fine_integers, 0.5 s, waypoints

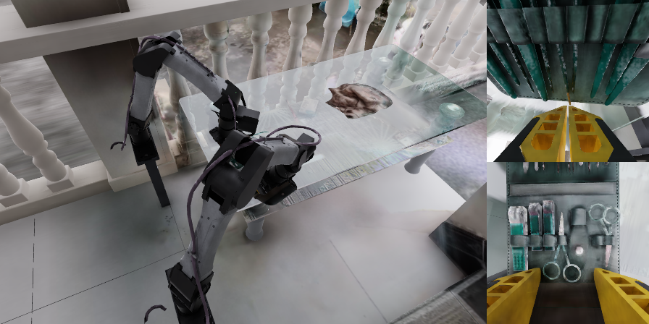R 345 -58 16, -11 43 -90, 97 25 0, 61. L 282 169 13, 2 29 -96, -96 -25 -10, 0. Camera 39 -555 791, 26 59 -76, 92 -40 0
34513,-5781,1619,-16866,-21732,-3952,6068,28220,16941,1314,-22963,17425,2412,0

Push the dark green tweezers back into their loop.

34440,-5948,1119,-16916,-21735,-3701,5992,28040,14035,729,-22945,17548,2477,0
